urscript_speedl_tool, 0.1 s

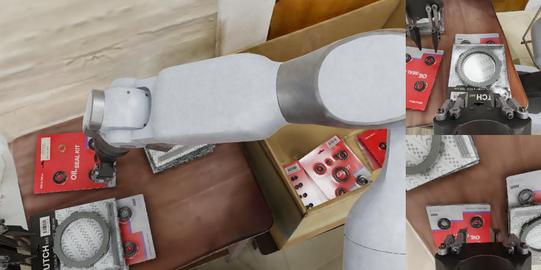R -218 819 257, -38 93 -2, 6 0 -100, 41. L -320 788 102, 56 82 11, 24 -4 -97, 41. Camera 875, 0 93 38, 100 0 0

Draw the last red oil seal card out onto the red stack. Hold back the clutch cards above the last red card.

speedl(in_tool([0.101, 0.197, -0.121, -0.11, -0.17, -0.19]), a=5) # right
rq_move(135) # right
speedl(in_tool([0.000, 0.000, 0.000, 0.00, 0.00, 0.00]), a=5) # left
rq_move(134) # left
